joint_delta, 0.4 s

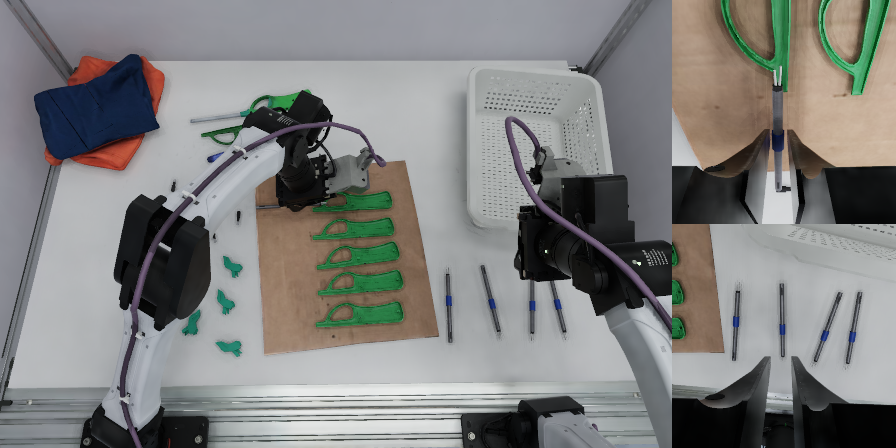R joints 4 65 62 -57 0 0, 245 -288 184, 49 3 -87, 7 -100 0, 19. L joints -30 134 115 -62 12 57, 410 71 38, 1 -26 -96, -100 -5 0, 10. Camera 10 10 870, 39 -2 -92, -1 -100 1

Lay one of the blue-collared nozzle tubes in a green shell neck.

R500500500500500500499 L502509489510501501490
